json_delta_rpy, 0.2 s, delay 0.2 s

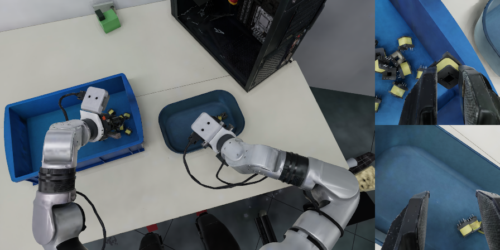R 355 -118 114, 77 23 -59, 50 -80 33, 34. L 415 100 135, 41 -50 -77, -54 -81 24, 14. Camera 118 -9 761, 35 -9 -93, -25 -97 0

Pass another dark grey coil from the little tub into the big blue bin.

{"right": {"position": {"x": 2.4, "y": -9.5, "z": -13.8}, "rotation": {"roll": 2.0, "pitch": 2.4, "yaw": -12.2}, "grip": 0.42}, "left": {"position": {"x": -0.2, "y": 0.1, "z": -12.9}, "rotation": {"roll": 1.2, "pitch": -0.5, "yaw": 0.2}, "grip": 0.00}}
